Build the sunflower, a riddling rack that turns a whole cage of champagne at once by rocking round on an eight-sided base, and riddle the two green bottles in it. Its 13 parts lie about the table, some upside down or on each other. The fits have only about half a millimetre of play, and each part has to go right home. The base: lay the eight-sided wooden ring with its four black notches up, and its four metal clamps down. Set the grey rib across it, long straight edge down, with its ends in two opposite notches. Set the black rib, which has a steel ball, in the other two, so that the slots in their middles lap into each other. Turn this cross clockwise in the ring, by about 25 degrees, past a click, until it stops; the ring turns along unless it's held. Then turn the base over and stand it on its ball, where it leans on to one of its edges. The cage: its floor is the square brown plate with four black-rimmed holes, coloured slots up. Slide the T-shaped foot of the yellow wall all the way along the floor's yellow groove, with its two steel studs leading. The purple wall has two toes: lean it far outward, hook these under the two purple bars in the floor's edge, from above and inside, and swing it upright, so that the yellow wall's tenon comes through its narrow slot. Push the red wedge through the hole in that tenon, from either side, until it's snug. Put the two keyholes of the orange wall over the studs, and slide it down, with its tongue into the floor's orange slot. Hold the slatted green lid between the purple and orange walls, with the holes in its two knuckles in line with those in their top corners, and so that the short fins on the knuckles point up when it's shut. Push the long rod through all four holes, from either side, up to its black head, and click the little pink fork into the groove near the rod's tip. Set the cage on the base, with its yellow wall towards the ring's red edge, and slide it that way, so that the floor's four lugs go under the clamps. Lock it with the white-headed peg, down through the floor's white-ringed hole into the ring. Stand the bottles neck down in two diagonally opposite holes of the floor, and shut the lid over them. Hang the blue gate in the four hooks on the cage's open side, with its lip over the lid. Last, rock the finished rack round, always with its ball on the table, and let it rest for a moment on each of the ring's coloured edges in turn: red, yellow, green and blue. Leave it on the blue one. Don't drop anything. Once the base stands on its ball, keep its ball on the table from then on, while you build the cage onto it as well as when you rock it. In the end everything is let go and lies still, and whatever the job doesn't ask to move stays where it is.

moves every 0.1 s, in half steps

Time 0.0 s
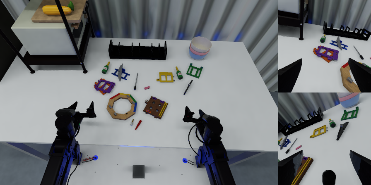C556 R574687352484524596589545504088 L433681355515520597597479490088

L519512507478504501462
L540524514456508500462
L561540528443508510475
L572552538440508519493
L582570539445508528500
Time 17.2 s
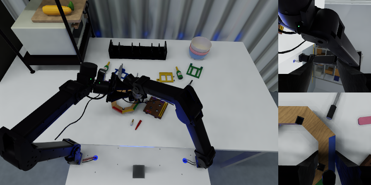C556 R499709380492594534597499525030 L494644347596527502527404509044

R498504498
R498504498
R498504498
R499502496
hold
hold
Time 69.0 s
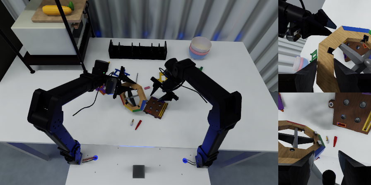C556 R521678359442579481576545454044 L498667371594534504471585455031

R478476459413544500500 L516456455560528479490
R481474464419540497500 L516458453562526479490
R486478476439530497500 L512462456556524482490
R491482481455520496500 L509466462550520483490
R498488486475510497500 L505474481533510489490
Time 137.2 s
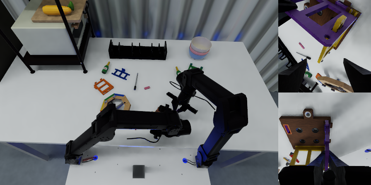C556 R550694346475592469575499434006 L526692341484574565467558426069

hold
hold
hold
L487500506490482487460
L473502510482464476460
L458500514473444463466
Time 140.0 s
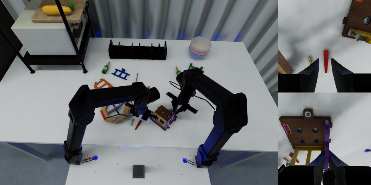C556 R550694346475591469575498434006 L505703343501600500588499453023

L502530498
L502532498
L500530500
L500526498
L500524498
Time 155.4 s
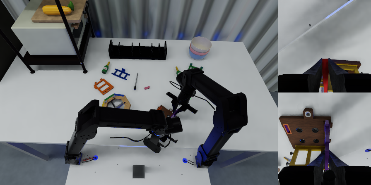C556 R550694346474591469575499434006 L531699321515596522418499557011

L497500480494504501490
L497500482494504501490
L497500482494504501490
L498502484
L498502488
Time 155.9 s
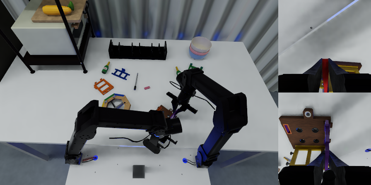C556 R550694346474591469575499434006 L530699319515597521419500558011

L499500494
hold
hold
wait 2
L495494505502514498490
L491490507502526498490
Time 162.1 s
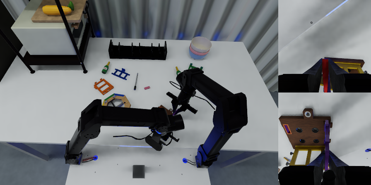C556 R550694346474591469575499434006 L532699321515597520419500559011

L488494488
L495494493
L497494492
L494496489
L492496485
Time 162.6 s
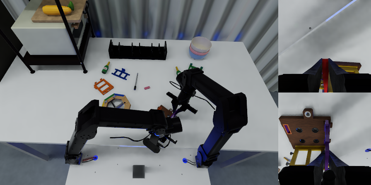C556 R550694346474591469575499434006 L530699319513597520419499559011

L496496488
L501494492
L504494497
L504494497
L504496497
L504494497
L502496500
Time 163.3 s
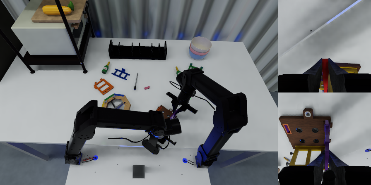C556 R550694346474591469575499434006 L529699318514597520419500559011

hold
hold
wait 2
L499500504498510500490
L499500510498520500490
L500500512498522500490
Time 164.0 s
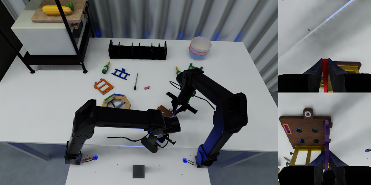C556 R550694346474591469575499434006 L529698320516597519423500563011

L501502506498514500490
L500502498498508500490
hold
hold
hold
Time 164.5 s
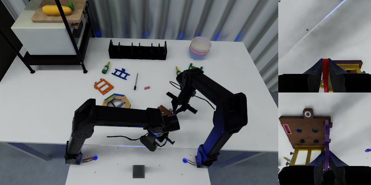C556 R550694346474591469575499434006 L529699320516597518425500567011

hold
hold
hold
hold
L505498503498500502490
L509498507
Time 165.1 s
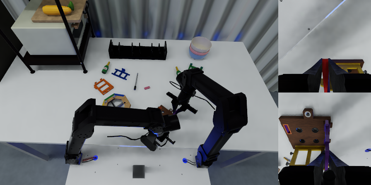C556 R550694346474591469575499434006 L530698320518597517426501567011

L511500508
L505506507
L505508507
L505510507
L505508509
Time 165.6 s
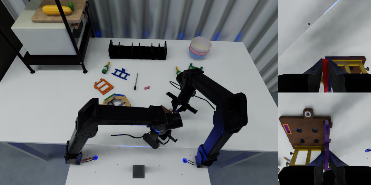C556 R550694346474591469575499434006 L532698322517597517426501567011

L507504509
L503502506
L498504502
L496506499
L498506500
L498506500
L498506498
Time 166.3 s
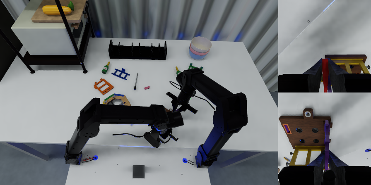C556 R550694346474591469575499434006 L533698323517597517426501567011

L498504498
hold
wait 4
L504498501500492502490
L508498501498484502490
L508498503500484502490
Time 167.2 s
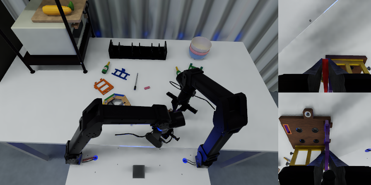C556 R550694346474591469575499434006 L534698323515598517423501564011

L507500507500488502490
L508500511502492500490
L508500513502494500490
L508500515
L508500517500494500490
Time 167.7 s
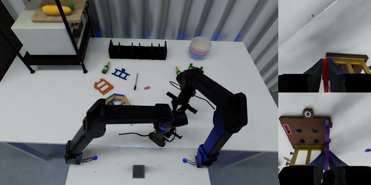C556 R550694346474591469575499434006 L537698325514598517420501560011

L504500512
L501500508
hold
hold
L491500493
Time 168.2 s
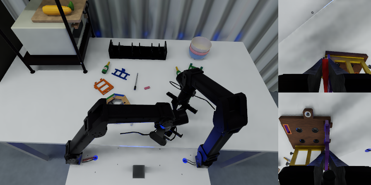C556 R550694346474591469575499434006 L537699326513598517419501559011

L484500486
L481498480
L481494480
L490494489
L493494491
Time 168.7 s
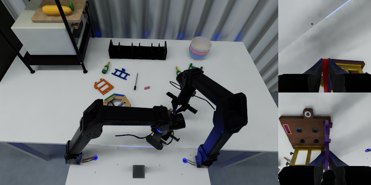C556 R550694346474591469575499434006 L533699322512598516419500559011

L491496491
L488494490
L495494495
L497494494
L495494493
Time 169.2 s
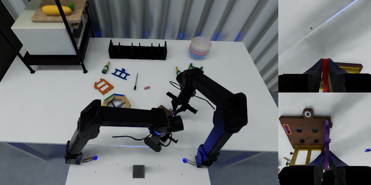C556 R550694346474591469575499434006 L531699320512598517419500558011

L493494491
L495494493
L497494496
L500494500
L502492502
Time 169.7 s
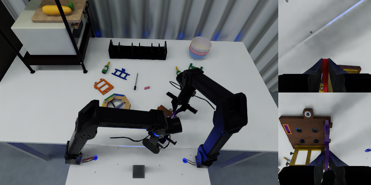C556 R550694346474591469575499434006 L529699318512598517419500558011

L502494502
L504494501
L504494501
L502494502
L502496500
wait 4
L480512515491492507490
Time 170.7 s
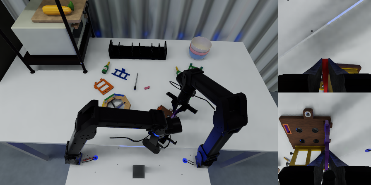C556 R550694346474591469575499434006 L529699318513598517418501558011

L458524530480482513490
L418540548459464522490
L390552554443452528490
L389544540439448525490
L400530524440450521490
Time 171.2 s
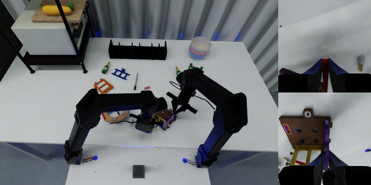C556 R550694346474591469575499434006 L510706331498599486404502528011

L438526503457466512490
L463532493471478508490
L484530488484492504490
L497526490492496501490
L499514494
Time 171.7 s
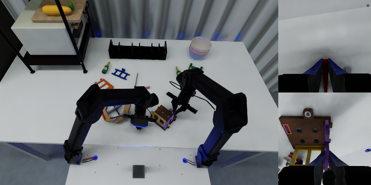C556 R550694346474591469575499434006 L504712332496596472401501515011

L499508494
L497504492
L497504492
L497504492
L497502492
L497502494
L497502494
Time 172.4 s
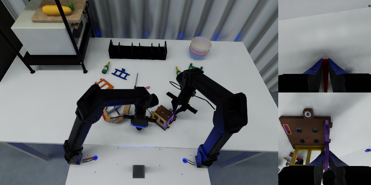C556 R550694346474591469575499434006 L504713331497595471401501515011

L497500496
hold
hold
hold
hold
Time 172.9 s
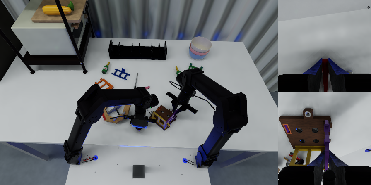C556 R550694346474591469575499434006 L504713331496595470401501515011

L500500500500500500514
L500500500500500500513
L500500500500500500510
hold
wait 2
L501476508
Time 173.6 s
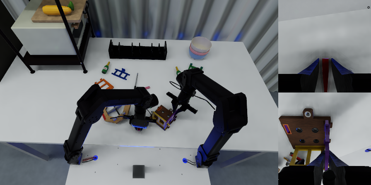C556 R550694346474591469575499434006 L504712331496595470401500515022

L502450516
L500448516505482507500
L495460509510468513500
L492482501521440521500
L492496499530420526500
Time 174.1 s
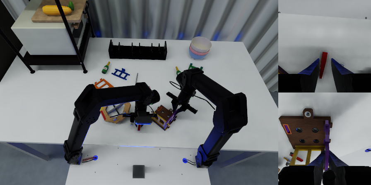C556 R550694346474591469575499434006 L503704333494597475401491489022

L496504499536406523500
L500506500537402517500
L502504502538398511500
L505502503539398507500
L507500503540398498500
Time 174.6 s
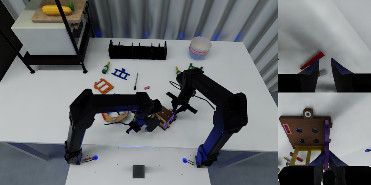C556 R550694346474591469575499434006 L502706330490599496437491423022

L507500503539398492500
L508498503538398486500
L509496505538398482500
L509494505537398477500
L511494507538398470500
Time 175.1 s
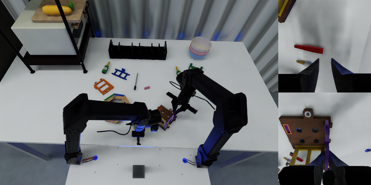C556 R550694346474591469575499434006 L501707327492599515507516402022

L513492506535398465500
L513490506535400461500
L513486506534402455500
L513486508533402451500
L513482508531404445500
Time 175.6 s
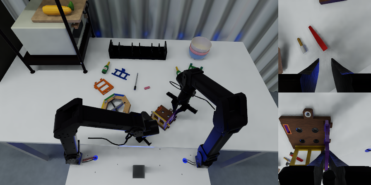C556 R550694346474591469575499434006 L501706325500594534575523438022

L513480508528406443500
L512480510523420446500
L512482512520434453500
L510484513516460469500
L510486513512480484500
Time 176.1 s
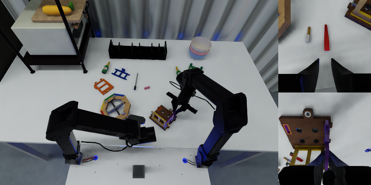C556 R550694346474591469575499434006 L502705324506589545599502483022

L508488515511492492500
L508488515509496495500
L506488513509498495500
L506488513509500495500
L506492511508500497500
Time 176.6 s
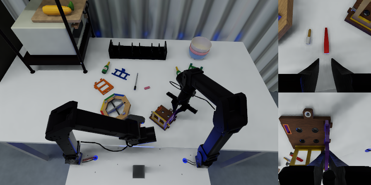C556 R550694346474591469575499434006 L502704325507588548599500485022

L505494505
L503496504
hold
hold
L501514510
L505526518
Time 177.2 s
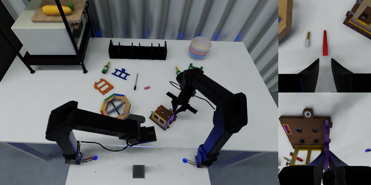C556 R550694346474591469575499434006 L503705327508587549599499485022

L505528518
L504524514
L503520510
L503518510
L503516508
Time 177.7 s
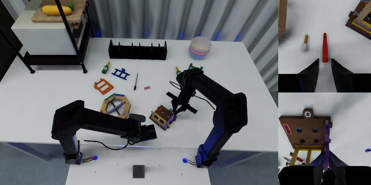C556 R550694346474591469575499434006 L504709330508586550599499485022

L501516506
L501518504
L501518504
L501514504
L502510502
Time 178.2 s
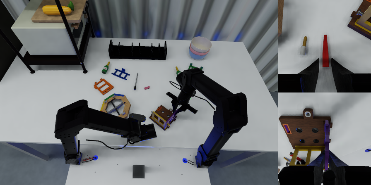C556 R550694346474591469575499434006 L504712332508586550599500485022

L502506498
L499504496
L499504496
L501504496
hold
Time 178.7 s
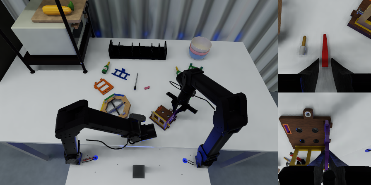C556 R550694346474591469575499434006 L504712332508587549599499485022

hold
hold
L500500500500500500478
L500500500500500500478
L500500500500500500489
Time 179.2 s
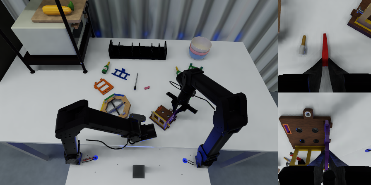C556 R550694346474591469575499434006 L504713332508587549599499485011

L500500500500500500490
L500500500500500500490
L500500500500500500490
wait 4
L504478497500502500490
L509456495498506500490
L537446475498528500490
L562448455498548500490
L583450432500568500490
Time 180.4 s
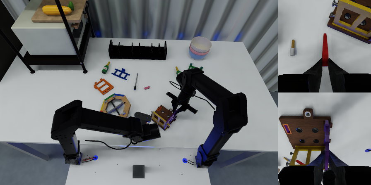C556 R550694346474591469575499434006 L512703326518587545594498466011

L590446423502578500490
L577458443504564499490
L562470467504548499490
L542490500502524500490
L533504518502512500490
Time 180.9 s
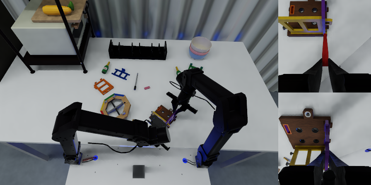C556 R550694346474591469575499434006 L527697318534587537574499433011

L521504519
L511500507
L508496497
L506498497
L506496497
L506496497
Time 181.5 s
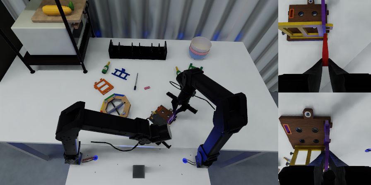C556 R550694346474591469575499434006 L528697320534586537574500433011

L504498497
hold
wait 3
L502498498
L505496495500496500490
L504496497
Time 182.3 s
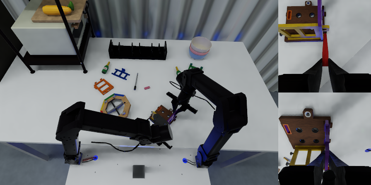C556 R550694346474591469575499434006 L530696319536586537574498432011

L498500500
L494504503
L497502505
L497502505
L497502505
L496502503
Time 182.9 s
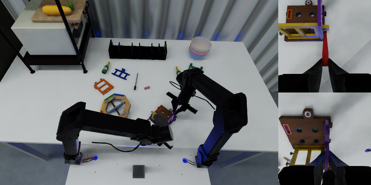C556 R550694346474591469575499434006 L530696319535586537574499433011

hold
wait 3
L503500504
L507500509
L510500513
L510500513
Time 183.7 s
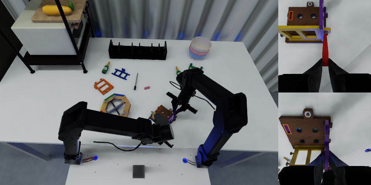C556 R550694346474591469575499434006 L531697321534586538575499434011

L509502509
L509506507
L509502509
L512498510
L509498507
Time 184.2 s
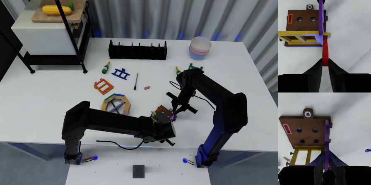C556 R550694346474591469575499434006 L533697322534586538575499434011

L503500504
hold
hold
L507500503498496500490
L511498507496488503490
L511498508496486501490
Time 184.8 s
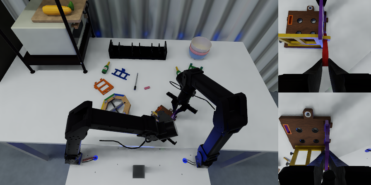C556 R550694346474591469575499434006 L534697323532587538578499437011

L509500507498488500490
L509500509500492500490
L510502513
L512500514500496500490
L515500518502494498490
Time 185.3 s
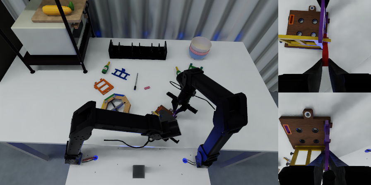C556 R550694346474591469575499434006 L535697324528588538580500440011

L513502518501494496490
L510500517501496494490
L510500517501496496490
L510500515503496495490
L510500515503496495490
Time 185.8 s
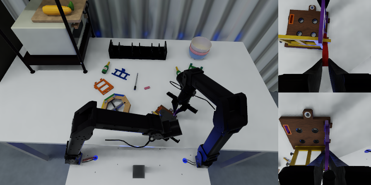C556 R550694346475592469576499434006 L536697324528588538581500441011

L510500517503496493490
L510502517503496493490
L510500515503498493490
R495498497 L508500515503498495490
R495498497 L508500515
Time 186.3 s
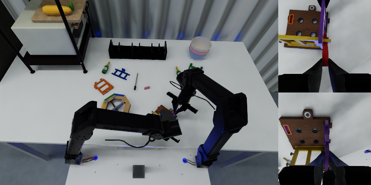C556 R550694346475592469576499435006 L536697325528588538581500441011

R495500497 L508498513
R496500499 L508498513
R496500499 L508498513
R495498497 L508498513
R495498497 L508498513
R496500499 L508498513
R496500499 L508498513
R496500499 L508500513
R495498497 L508498513503498495514
R495498497 L508498513503498495513
R495500497 L508498513503498495510
R496500499 L497500496
R496500499 L496502488
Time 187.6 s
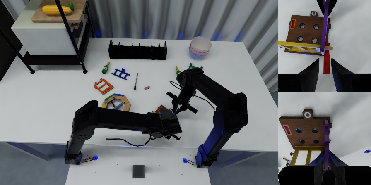C556 R550694346475592469576499435006 L537697327530586541582499442022

R495498497 L497502490
R496498499498502500516 L488478486
R496500499498502500516 L481454478
R493498497499502504513 L471446510497500505500
R487490496499502508500 L464452546495500507500
